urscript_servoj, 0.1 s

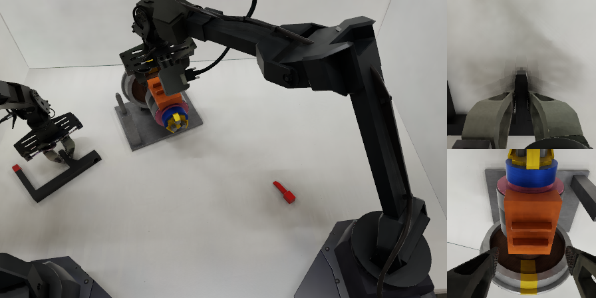R joints 40 35 -25 -8 65 -155, 448 62 203, 25 9 -96, -31 95 1, 67. L joints 8 31 19 0 40 -28, 388 343 17, -2 0 -100, 57 -82 -1, 15. Camera -119 -3 715, 56 -8 -83, -15 -99 -1
servoj([0.7038, 0.6151, -0.4322, -0.1368, 1.1420, -2.7045]) # right
rq_move(3) # right
servoj([0.1412, 0.5488, 0.3370, -0.0047, 0.6942, -0.4895]) # left
rq_move(198) # left

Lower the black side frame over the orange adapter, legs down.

rq_move(0) # right
servoj([0.1431, 0.5441, 0.3301, -0.0053, 0.7011, -0.4863]) # left
rq_move(255) # left
